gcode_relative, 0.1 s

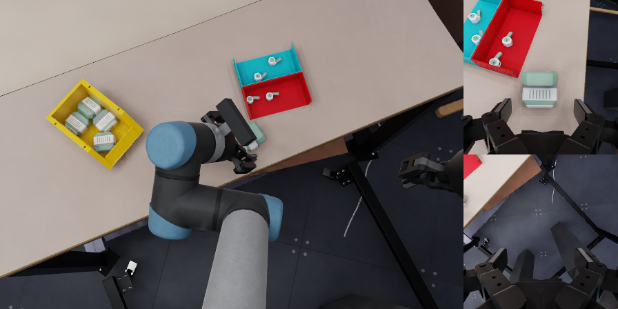R 329 -246 333, -2 0 -100, -65 -76 1, 85. L 572 -35 45, 9 -49 -87, -98 -20 1, 79. Camera 341 73 980, 22 -8 -97, -35 -94 0

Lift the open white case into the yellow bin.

T2 G91 G1 X0.8 Y-2.7 Z-6.0 A-0.1 B0.1 C0.0 S72.0
